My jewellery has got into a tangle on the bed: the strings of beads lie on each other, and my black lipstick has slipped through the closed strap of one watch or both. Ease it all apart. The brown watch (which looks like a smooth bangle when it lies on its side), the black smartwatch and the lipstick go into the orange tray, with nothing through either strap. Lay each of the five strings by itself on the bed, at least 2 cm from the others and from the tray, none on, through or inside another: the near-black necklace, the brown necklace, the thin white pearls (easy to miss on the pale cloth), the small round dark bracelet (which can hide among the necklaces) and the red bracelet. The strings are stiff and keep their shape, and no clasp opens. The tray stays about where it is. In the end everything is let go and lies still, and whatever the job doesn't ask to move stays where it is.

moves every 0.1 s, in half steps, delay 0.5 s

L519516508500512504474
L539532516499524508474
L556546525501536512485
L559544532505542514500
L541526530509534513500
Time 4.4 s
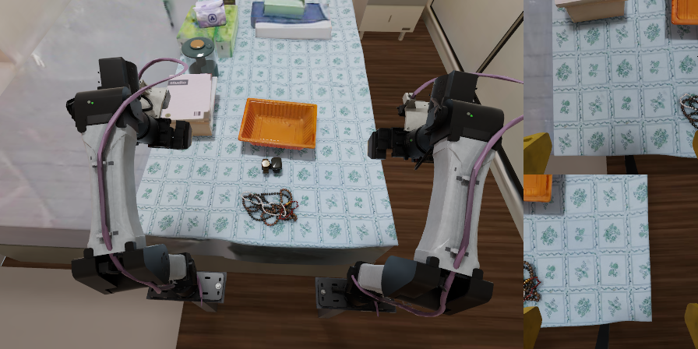C559 R575638347503589545600500493094 L439635356504587549600500492094

L543524534511534515500
L549532539511538515500
L545530532509534513500
L545536536507536513500
L549538539509538515500
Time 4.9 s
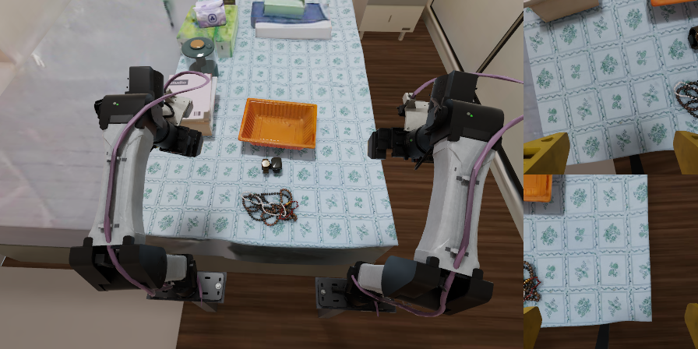C559 R575638347503589545600500493094 L449645358510590543596503472069

L545532534507534513500
L549538535507536513500
L551540539507538515500
L545534532507534513500
L551540533505538513500
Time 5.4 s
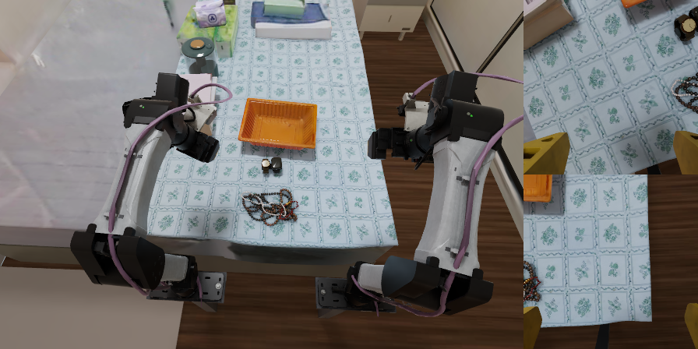C559 R575638347503589545600500493094 L458653363513590542587510452069

L553540535507540513500
L547534530507536511500
L551540531505538513500
L553544533505540513500
L547536530505536511500
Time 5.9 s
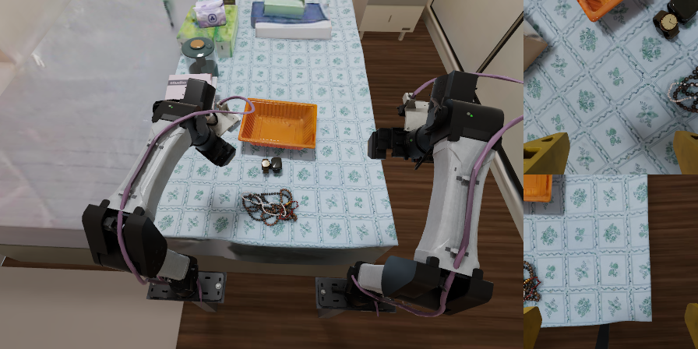C559 R575638347503589545600500493094 L468661367515591539574515434069

L551540531505538513500
L557538533507540513500
L551530531507536511500
L555532535507538511500
L558528542509542509500
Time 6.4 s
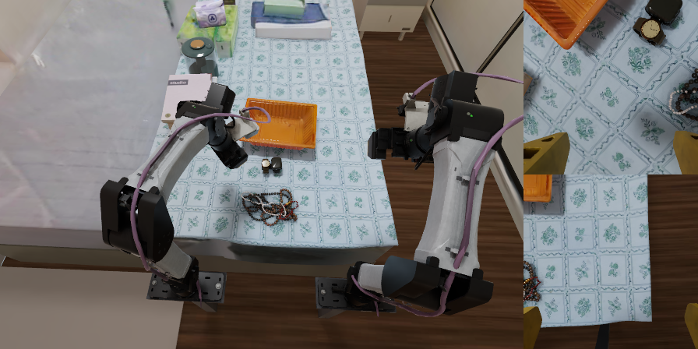C559 R575638347503589545600500493094 L478671372518592534555519419069

L553518539509536507500
L559526538507540509500
L561530536507542511500
L555524533507536509500
L548538526505532507500
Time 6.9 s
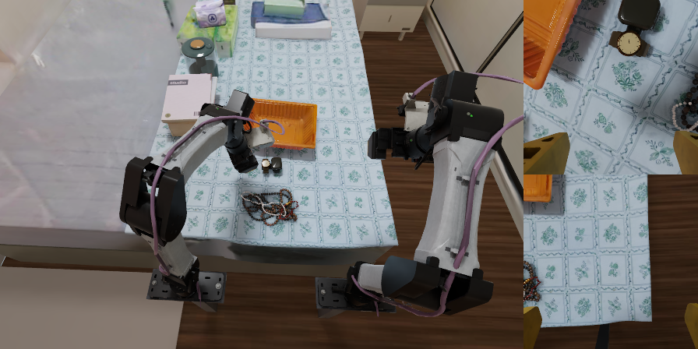C559 R575638347503589545600500493094 L487680375518594529534521408069

L538546524505528507500
L528556523506522505500
L522562518506514501500
L513544513506508499500
L509544507504506500500
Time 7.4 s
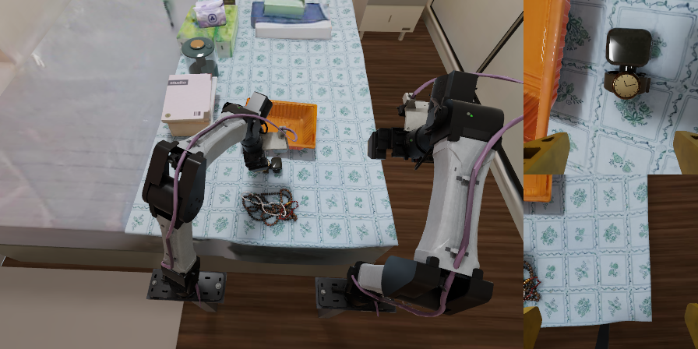C559 R575638347503589545600500493094 L497689380518595525512523403069

L509542509504506500500
L507538507
L506538503
L506534501
L506532501
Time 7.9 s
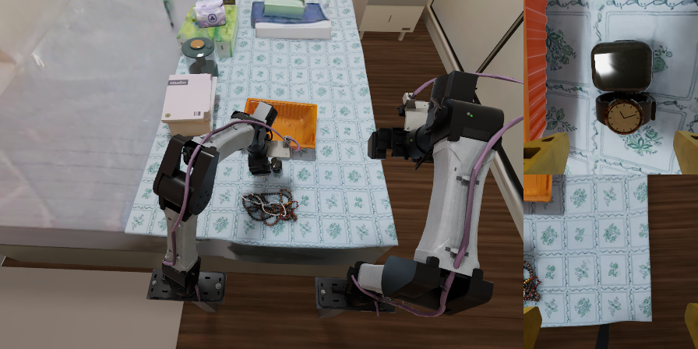C559 R575638347503589545600500493094 L499698382519595525505524403069

L504532500
L504526500
L504526498
L504526498
L504530498
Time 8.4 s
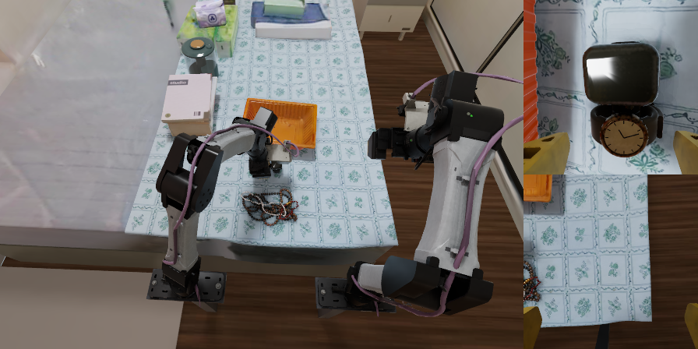C559 R575638347503589545600500493094 L500704382519595526504526403069

L504526496
L502520496
L502514496
L502512496
L502512496
